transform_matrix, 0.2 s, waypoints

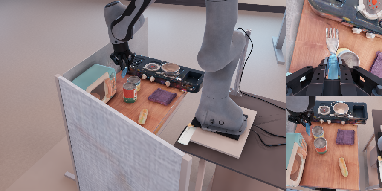R 474 -50 104, -13 -8 -99, -95 -28 15, 17. Camera -233 1043 864, 39 -71 -58, -88 -48 0
matrix: 0.288 -0.949 -0.128 0.474 -0.957 -0.280 -0.080 -0.050 0.040 0.145 -0.989 0.104; gripper: 0.017

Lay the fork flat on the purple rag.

matrix: 0.290 -0.947 -0.138 0.431 -0.956 -0.281 -0.079 -0.039 0.036 0.155 -0.987 0.126; gripper: 0.000
